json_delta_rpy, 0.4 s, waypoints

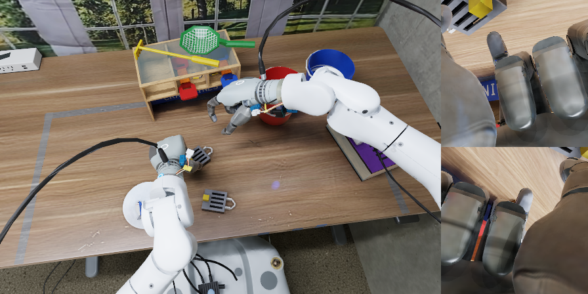R 553 -54 138, -11 23 -97, -92 -40 1, 35, tips -59 -139 234, -54 -183 235, -23 -143 136, -2 -144 133, 17 -150 125. L 505 39 59, 9 -15 -99, 84 53 -1, 36, tips -80 140 220, -80 186 221, -45 148 126, -24 151 123, -4 157 116. Camera 158 3 772, 46 -6 -89, -15 -99 -1

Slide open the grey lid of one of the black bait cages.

{"right": {"position": {"x": -6.7, "y": 18.7, "z": -48.0}, "rotation": {"roll": 1.7, "pitch": 0.5, "yaw": 5.0}, "grip": 0.43, "thumb": {"thumb_x": -0.7, "thumb_y": 1.3, "thumb_z": 0.2}, "index": {"index_x": -0.6, "index_y": -1.6, "index_z": 0.3}}, "left": {"position": {"x": 0.4, "y": -0.6, "z": 0.4}, "rotation": {"roll": -0.1, "pitch": -0.1, "yaw": 0.1}, "grip": 0.40, "index": {"index_x": 0.1, "index_y": -0.3, "index_z": -0.1}}}
